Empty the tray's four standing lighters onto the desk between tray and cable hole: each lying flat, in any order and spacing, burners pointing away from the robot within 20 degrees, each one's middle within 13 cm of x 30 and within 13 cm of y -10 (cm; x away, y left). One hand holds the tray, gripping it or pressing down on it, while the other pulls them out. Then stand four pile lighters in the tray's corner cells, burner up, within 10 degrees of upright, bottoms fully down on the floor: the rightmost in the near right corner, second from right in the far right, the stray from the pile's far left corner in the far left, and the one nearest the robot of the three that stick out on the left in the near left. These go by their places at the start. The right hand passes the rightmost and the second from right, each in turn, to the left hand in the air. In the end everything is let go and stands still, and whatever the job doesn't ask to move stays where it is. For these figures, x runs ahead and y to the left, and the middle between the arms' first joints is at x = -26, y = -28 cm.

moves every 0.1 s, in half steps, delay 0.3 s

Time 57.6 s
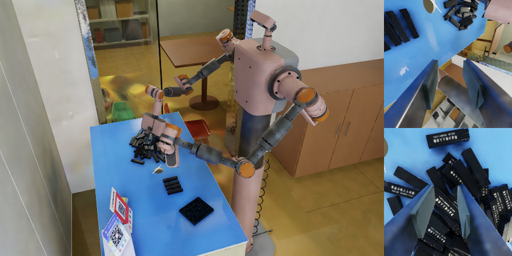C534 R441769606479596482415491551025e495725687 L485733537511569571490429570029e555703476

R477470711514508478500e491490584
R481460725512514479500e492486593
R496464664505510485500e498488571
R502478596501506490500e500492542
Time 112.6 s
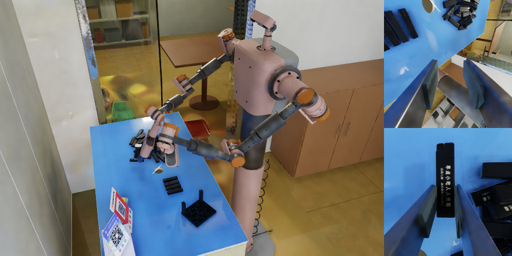C534 R431779577456590495497504600018e497711655 L485733538512569572490429570029e550711501

R497498501545408505490e495496502
R497500501524448504490e504504499
R500500500504490501490
hold
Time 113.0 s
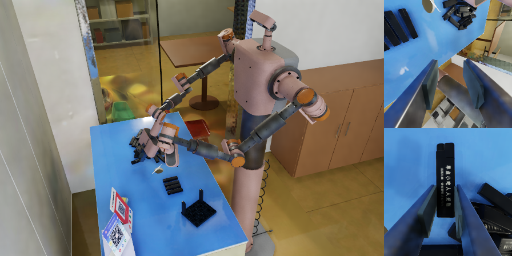C534 R432779578456590495436473571018e495712658 L485733538512569572490429570029e550711501

hold
hold
hold
R502502494499498497490e500500500
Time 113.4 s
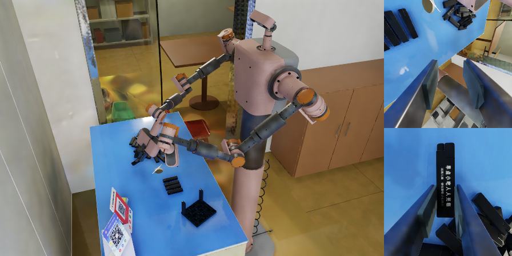C534 R431779578456590495432471568018e495712659 L485733538512569572490429570029e550711501

R514506479493488495490e499506510
R531508456483476494490e497516526
R548508437474466491490e496524541
R567502426465460490490e496530552
R583488423459456490490e499534563
R597474426455454490490e501536568
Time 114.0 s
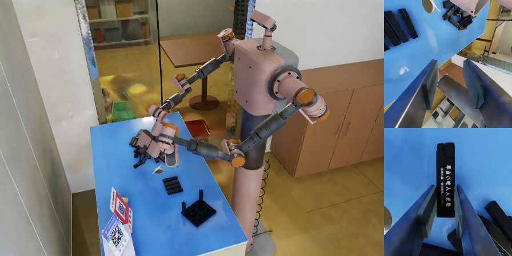C534 R437780569462590478421481559018e494715664 L485733538512569572490429570029e550711501

R607456434450458493490e505536574
R611438446447462494490e508536577
R611424463449466494490e510532578
R600416481451472495490e511528576
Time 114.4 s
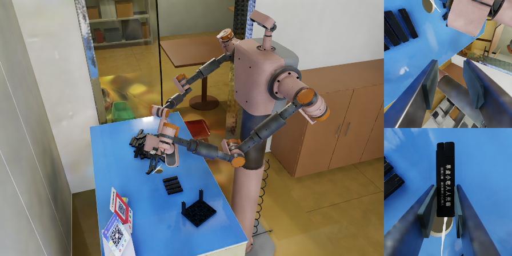C534 R456774553481578440405502532018e495721676 L485733538512569572490429570029e550711501

R589418496453478496490e515526571
R572422507459486496490e515520565
R557436512468492495490e513516553
R540452512476494496490e509510539
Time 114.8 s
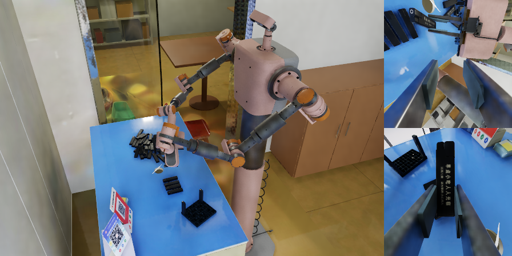C534 R477756547499551414401511508017e497727690 L485733538512569572490429570029e550711501

R522472510486498497490e506506524
R509490505e503502510
hold
hold
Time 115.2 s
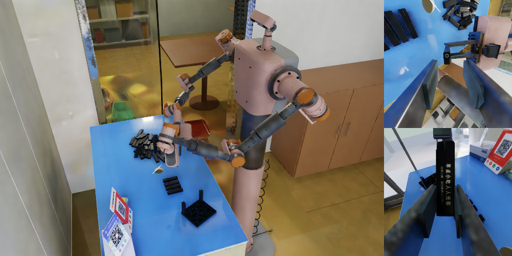C534 R486746549504534406401514501017e498730699 L485733538512569572490429570029e550712501

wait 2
L501508509
L500516517
Re525520490 L501514515
Re532524488 L503514516e512508472
L502518518499500502500e514510467
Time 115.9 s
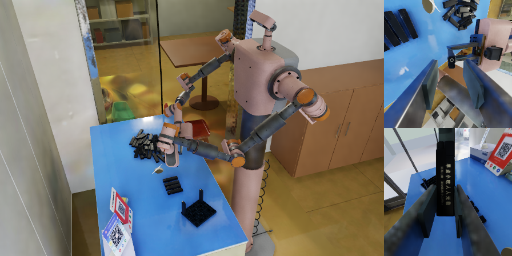C534 R486745549504534406401514501017e500731700 L485734538511569572490429570029e551712501

L505524517
L504522518
Re525518490 L503520520e509506486
Re525518490 L505520521e510506478
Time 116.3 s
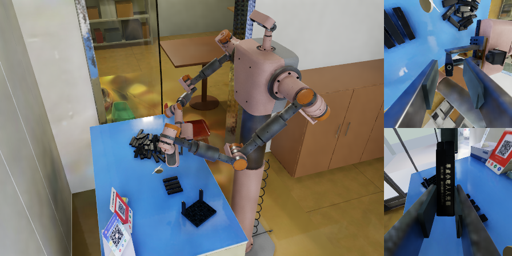C534 R487746549504534406401514501018e503733699 L485738542511569571490429570029e553714498

L505512510498502499470
L502506501498502499470
L500500500500502500489
L500500500500500500490
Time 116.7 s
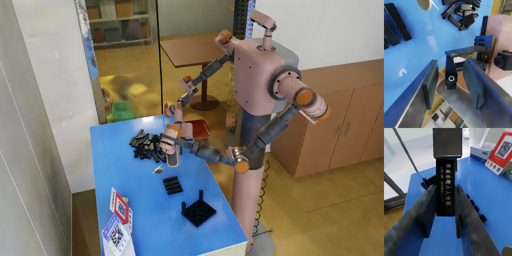C534 R486746549504534406401514501018e505734698 L486741546511569571490429570011e554716497

L500500500500500500491
L500500500500500500491
R498500499500500500515
R500500500500500500515
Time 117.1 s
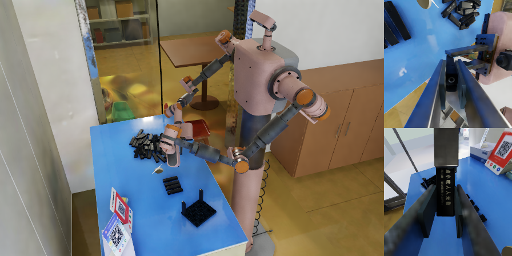C534 R486746549504534406401515501018e505735698 L486741546512569571491429570010e554716497

R500500500501500498508
hold
hold
hold
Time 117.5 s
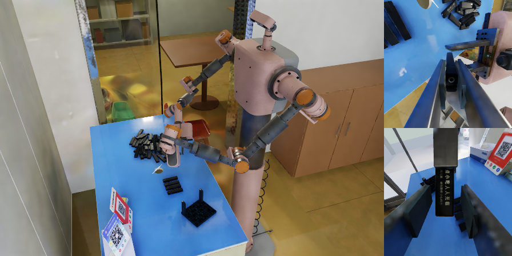C534 R486746550504534406401514501033e505735698 L486741546512569571491429570010e554716497

R495490507 L500488500
R493480513 L500478500
R493480513 L498478499
R493482513 L500488500e501490473
R498484512 L500496500e505492468
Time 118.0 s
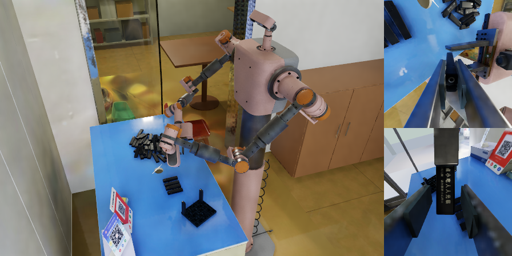C534 R486745550504534406401515501033e505734699 L486739546512570571490430570010e554715496

R498484512
R497492508
R498492506504502501500
R501488504508502501500 Le503494480
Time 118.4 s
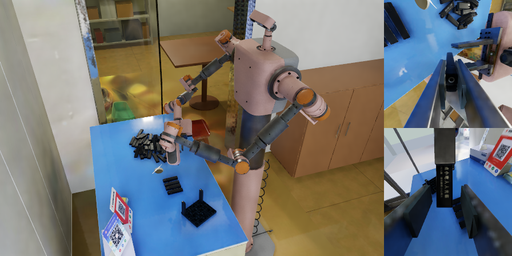C534 R486741553504534406401515501033e503733700 L486738546512569571491429570010e554714493

R501484503510500501500 Le504492476
R499486502508500501500
R499488502508500501500
R499490502506502500500
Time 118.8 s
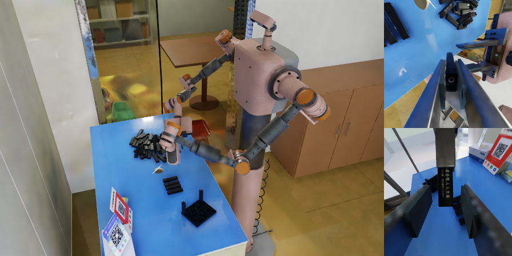C534 R486739554503539408401515503033e501732700 L486737546512569571491429570010e554713491

R499490502504502501500
R499492502506500500500 Le504492478
R499492502506500500500 Le504492478
R500492500
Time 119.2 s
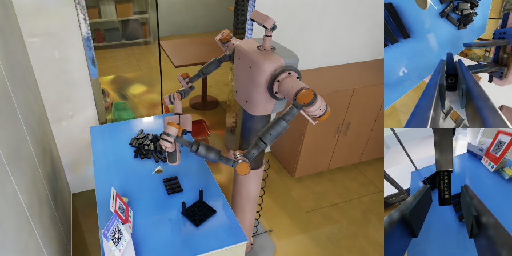C534 R485738555502543410401515505033e499730699 L486738546512569571491430570010e554712490

R502494501504500499500
R499494502
R497492501504500501500
R499496502
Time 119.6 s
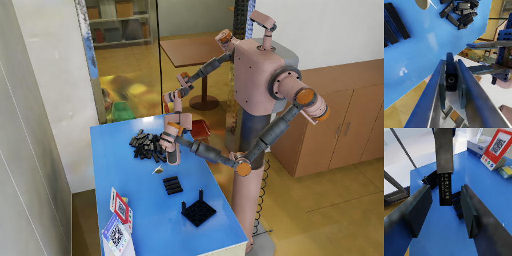C534 R485737555502547412401516506033e497728698 L486737546512569571491430570010e554712488

R500494500504500499500 Le504494484
R500494500 Le502494484
R500494500504500501500e501500490
R499496502504502499500
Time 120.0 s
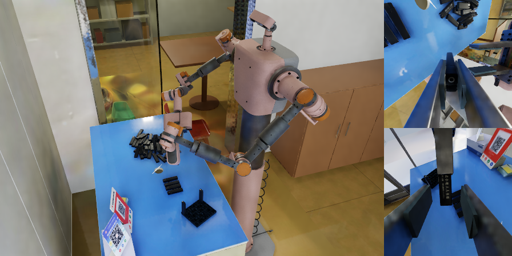C534 R485736555502549413401516506033e496727697 L485737546512569571491429570010e554711487

R501494503
R501494503504500501500
R500494500
R498496499
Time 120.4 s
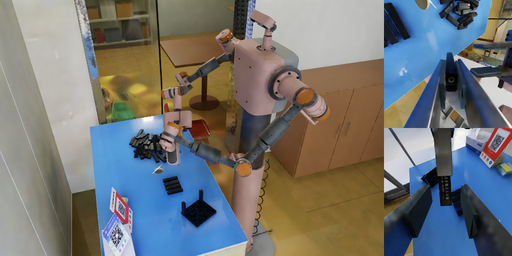C534 R485734555502551414401515507033e495727695 L486737546512569571491430570010e554711486

hold
Le501496490
Le501496490
hold
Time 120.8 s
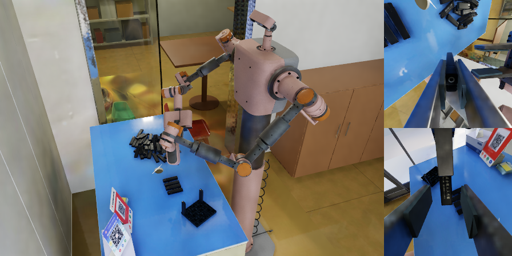C534 R485734556501552415401515507033e495726695 L486737546512569571491429570010e555710485

hold
hold
R493508502504502499500e498498493
R477530505515504501500e500498483
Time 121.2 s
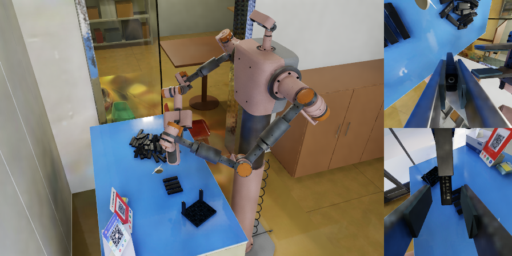C534 R485734556501552415401515507033e495726694 L486737546512569571491430570010e555710485

R457560512528506506500e503498467
R441584523538508505500e505498455
R433600540547512504500e507496445
R435606557555514501500e509494439
R448604575561514496500e513494435
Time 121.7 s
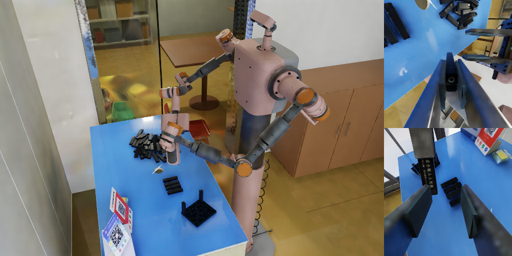C534 R477746559497567426401510514033e495726689 L485737546512569571491429570010e555710484

R464596587562514493500e515492433
R483582594561512490500e517490436
R499562591556510486500e517490442
R511542581548510485500e514490450
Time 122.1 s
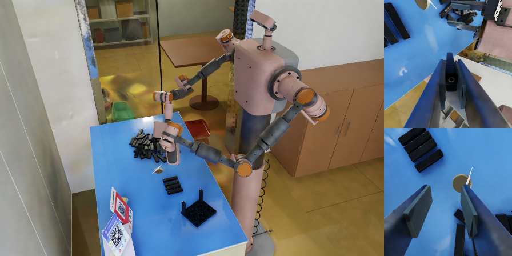C534 R466768574492592461404503527033e497724677 L486737546512569571491429570010e555710484

R516526561536508489500e511492464
R514512537522504493500e507496479
R508504513510502497500e503498491
hold
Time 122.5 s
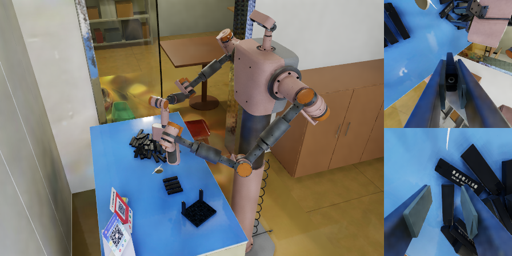C534 R467778591499600496406500534033e500723668 L485737546512569571491429570010e555710484

hold
hold
hold
L503508491497502503490e504502495
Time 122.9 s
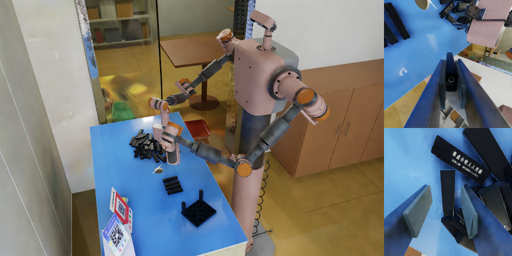C534 R467778593500600499406500534033e501722666 L485737546512569571491429570010e555710483

L510534459483508511490e513506481
L521564418464516519490e526508463
L532586380448524526490e539510446
L543590350436534530490e551510435
L553584330430542528490e559508430
L557566325427550525491e564502427
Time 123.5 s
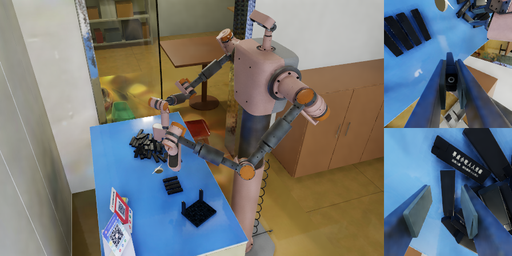C534 R467778593500600499406500534033e501722666 L489748531508585553508447584010e560711477

L560544332429554519491e566498428
L560524350433554514491e566494434
L557506376442550509491e561492441
L549496405454542505491e554490451
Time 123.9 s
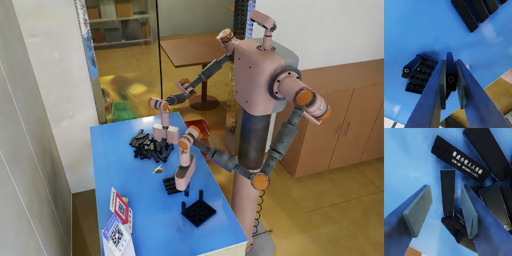C534 R467778593500600499406500534033e501722666 L500762496500600503546497589010e571712464

L536492434465532502491e541490464
L524492462478520501491e527494478
L511496487491508501491e512498490
hold
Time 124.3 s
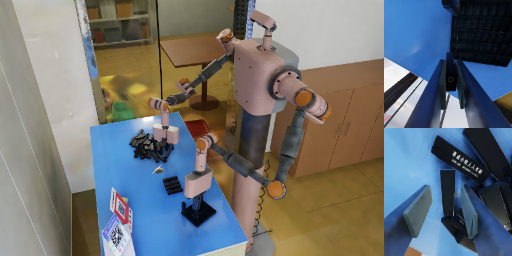C534 R467778593500600499406500534033e501722666 L509762475491595470570528566010e581710455

hold
hold
hold
L499506502
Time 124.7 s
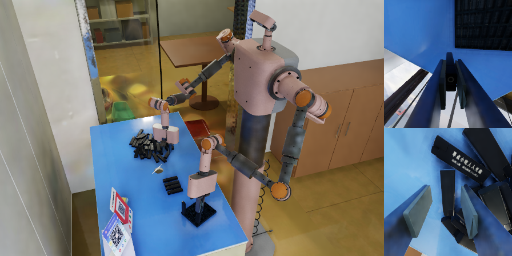C534 R467778593500600499406500534033e501722666 L510762474489594467572530562010e584710453

L496510505
L497512508502498501490e503528520
L498512506e506534525
L500510506
L499508504
L499508504
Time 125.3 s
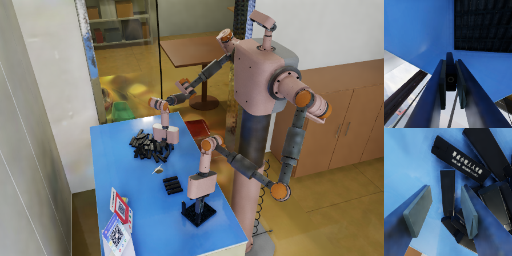C534 R467778593500600499406500534033e501722666 L510764474489594467572531563010e584712454

L499508502e505520517
L499508502e504524518
L499508504
L499506504
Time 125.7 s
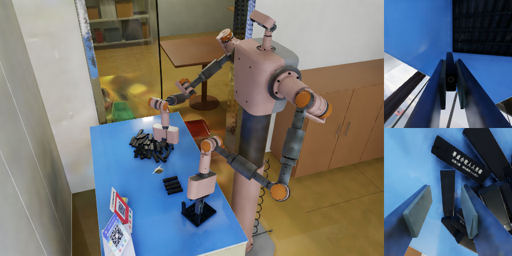C534 R467778593500600499406500534033e501722666 L510765475489594467572530563010e585715457

L499506502
L499504502
L499504502
L499504502e503514514
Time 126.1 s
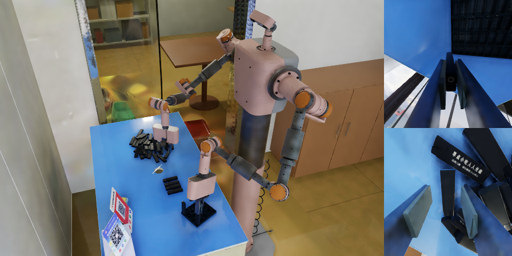C534 R467778593500600499406500534033e501722666 L510767475489594467571530563010e585718459

L499506502e503516514
L501506503
L501506503
L499504502
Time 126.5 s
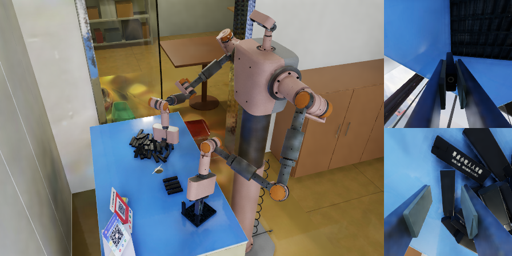C534 R467778593500600499406500534033e501722666 L509768476489594467571530563010e585719460

L499504502
L500504500
L499506502
L497504501e501508509
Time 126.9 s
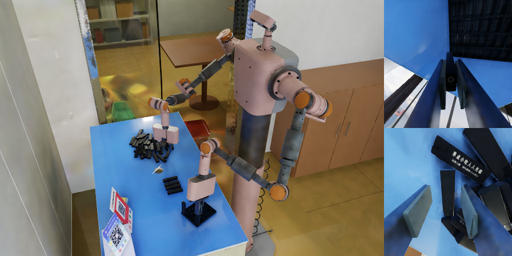C534 R467778593500600499406500534033e501722666 L510768476489594467571530563010e586720461

L500500500e501508509
hold
hold
hold
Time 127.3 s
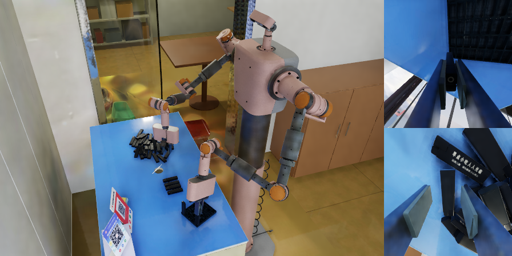C534 R467778593500600499406500534033e501722666 L509769476489594467571530563010e586721462

hold
L499504502
L498508506
L499510504
L499510502
L500506506
L499502508499500497490
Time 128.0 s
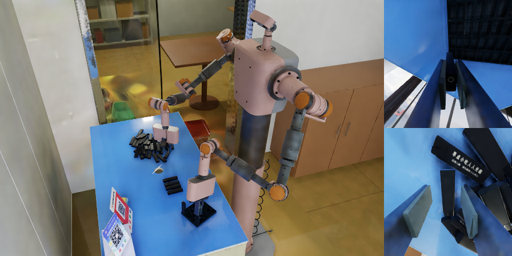C534 R467778593500600499406500534033e501722666 L509770477489594467571530563010e586722463

L499502510
L498502512
L497500509e499512515
L497500501507500498490e502508507
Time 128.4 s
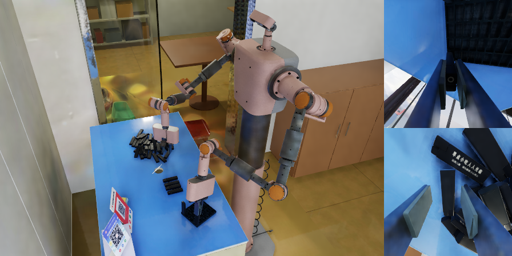C534 R467778593500600499406500534033e501722666 L509771478490594466572530563010e585723464

L497500497511500498490
L496498492512498496490
L498498493512498496490
L498498493511500498490
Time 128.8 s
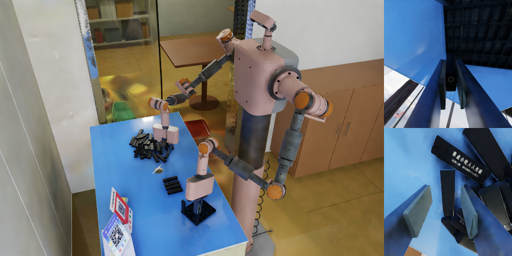C534 R467778593500600499406500534033e501722666 L508771480491595471572527564010e585723465

L499498496507500498490
L499500496507498498490
L497500497510500497490
L498500495512500496490
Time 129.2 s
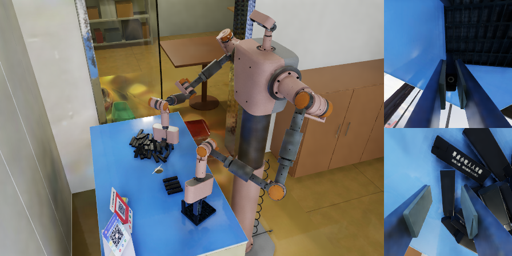C534 R467778593500600499406500534033e501722666 L508771478493597477573520566010e585722464

L498498495512500496490
L498500495512498496490
L499500497507498498490
L499500496507500498490
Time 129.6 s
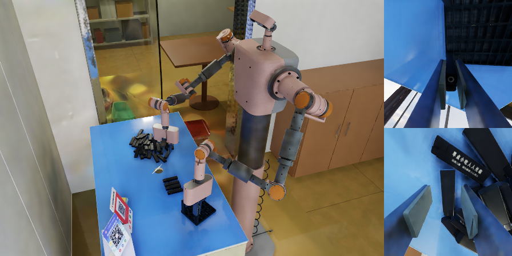C534 R467778593500600499406500534033e501722666 L508771478496599485573513567010e585721463

L499500497510500497490
L498500495512498496490
L498500495512500496490
L498500495512500496490
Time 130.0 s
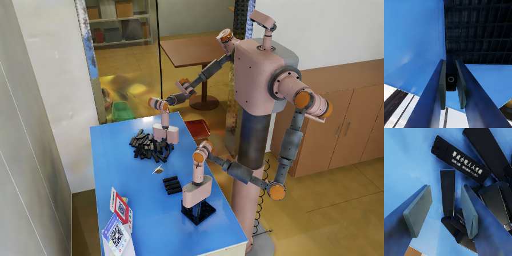C534 R467778593500600499406500534033e501722666 L508771477498600491573507568010e584721462

L499500497510500497490
hold
hold
hold
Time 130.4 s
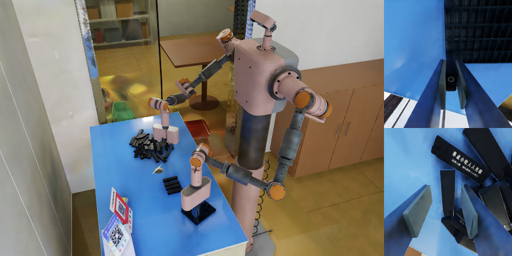C534 R467778593500600499406500534033e501722666 L507771477501600500574500568010e584720462

hold
L502508501
L503516503
L501512503498500499520
L502506501498500499520
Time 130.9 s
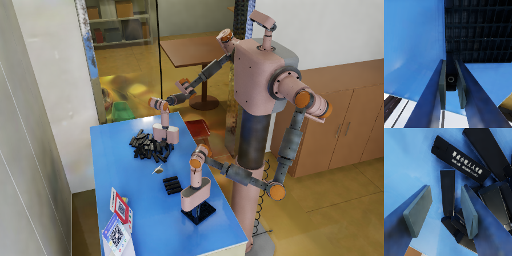C534 R467778593500600499406500534033e501722666 L507771477500600500574500568010e584719462

L502502501501500498510
hold
hold
hold
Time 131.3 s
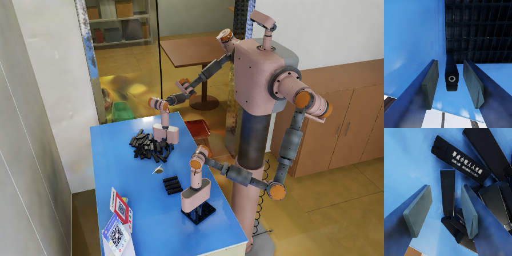C534 R467778593500600499406500534033e501722666 L507773476501600499573500568029e584720462

L498488499
L499476497
L499478497
L497480501504494499500
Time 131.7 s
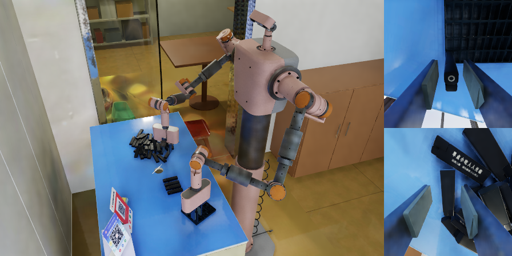C534 R467778593500600499406500534033e501722666 L508773476502600499573499568029e584720462

L498478506508490496500
L499474504511486493500
L499474502514484490500
L499474502516484491500
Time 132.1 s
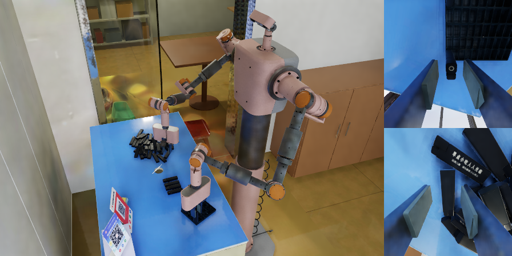C534 R467778593500600499406500534033e501722666 L508768477503600502571497570029e582718461

L499474502516484491500
L498484499508490494500
L498494499
hold
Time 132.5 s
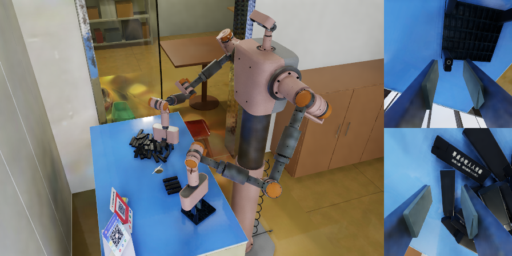C534 R467778593500600499406500534033e501722666 L508763477508599513562484577029e579716462

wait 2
L495498507503496499500e496500505
L484490528509488499500e484502515
L467480556515476499500e470504532
L452470581523466495500e455504548
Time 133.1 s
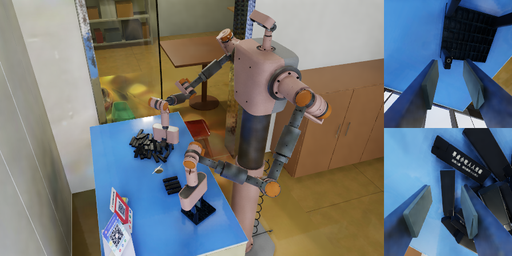C534 R467778593500600499406500534033e501722666 L507762477509598515559483579029e576716464

L444460603531462492500e444502561
L442450621536460488500e438498571
L442440632540460483500e437494580
L446432638539464480500e439488582
